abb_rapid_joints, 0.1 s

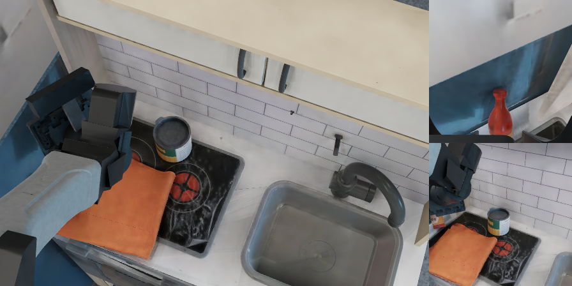R joints 9 104 60 -8 -47 -35, 380 166 49, 30 78 -54, 89 -43 -13, 59. Camera 116 -203 845, 40 17 -90, 38 -92 0
MoveAbsJ [8.6,104.1,59.9,-7.9,-47.0,-34.5], vmax, fine, tool0;
g_MoveTo 58.9;

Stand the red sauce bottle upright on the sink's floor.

MoveAbsJ [9.3,105.5,60.4,-6.7,-46.8,-34.2], vmax, fine, tool0;
g_MoveTo 62.0;
